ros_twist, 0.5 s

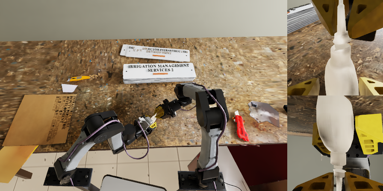R 300 -102 92, -31 85 -43, -92 -38 -10, 11. L 294 -78 34, 69 -72 -13, -73 -67 -12, 41. Camera -146 -37 914, 57 1 -82, 3 -100 1

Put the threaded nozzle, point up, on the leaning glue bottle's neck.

right_twist: {linear: {x: -0.003, y: -0.007, z: -0.021}, angular: {x: -0.07, y: -0.01, z: 0.02}}
right_gripper: {position: 0.000}
left_twist: {linear: {x: 0.000, y: 0.001, z: -0.006}, angular: {x: -0.01, y: 0.00, z: 0.01}}
left_gripper: {position: 0.020}
